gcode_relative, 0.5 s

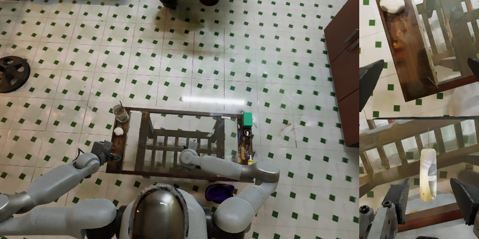R 323 -99 62, 17 -4 -98, -30 -95 -1, 51. L 332 327 173, 40 -12 -91, -29 -96 -1, 98. Camera 44 -40 1473, 36 0 -93, 3 -100 1

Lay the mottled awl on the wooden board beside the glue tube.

T1 G91 G1 X-1.2 Y1.2 Z-36.6 A-0.4 B0.1 C0.5 S50.1
T2 G91 G1 X0.0 Y0.0 Z0.0 A0.0 B0.0 C0.0 S98.3
